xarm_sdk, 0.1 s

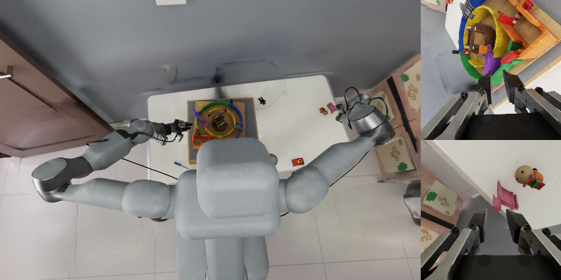R 508 -729 84, 43 -25 -87, 49 87 0, 32. L 398 136 198, 34 -66 -67, -54 44 -71, 17. Camera -43 50 1316, 31 -1 -95, -5 -100 0
right.set_servo_cartesian([507.9, -729.4, 83.8, -179.8, 29.7, 150.5])
right.set_gripper_position(268)
left.set_servo_cartesian([398.1, 136.1, 197.5, -133.1, -12.0, -141.8])
left.set_gripper_position(147)

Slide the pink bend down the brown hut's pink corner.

right.set_servo_cartesian([511.6, -729.8, 78.1, -179.8, 30.0, 150.9])
left.set_servo_cartesian([398.3, 136.2, 197.8, -133.1, -12.0, -141.9])
left.set_gripper_position(160)
